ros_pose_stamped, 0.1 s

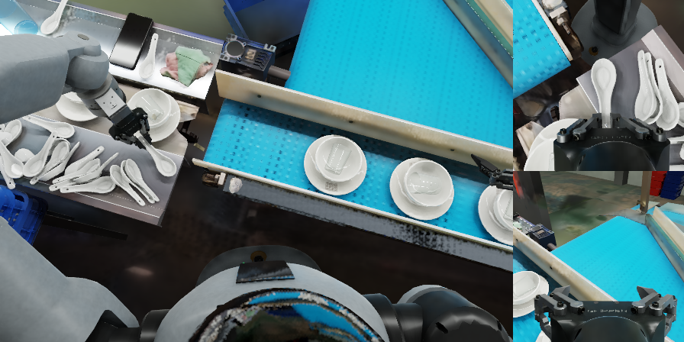R 302 -474 216, 78 29 -55, 36 -93 1, 102. L 405 263 35, -21 -16 -96, -62 78 1, 13. Camera 98 10 883, 26 -2 -97, -6 -100 0
right_pose: {position: {x: 0.3018, y: -0.4741, z: 0.2156}, orientation: {x: -0.866, y: -0.162, z: -0.466, w: 0.080}}
right_gripper: {position: 0.1018}
left_pose: {position: {x: 0.4048, y: 0.2633, z: 0.0351}, orientation: {x: 0.328, y: -0.935, z: 0.040, w: 0.126}}
left_gripper: {position: 0.0130}

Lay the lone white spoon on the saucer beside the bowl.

left_pose: {position: {x: 0.4046, y: 0.2649, z: 0.0528}, orientation: {x: 0.332, y: -0.934, z: 0.040, w: 0.127}}
left_gripper: {position: 0.0000}
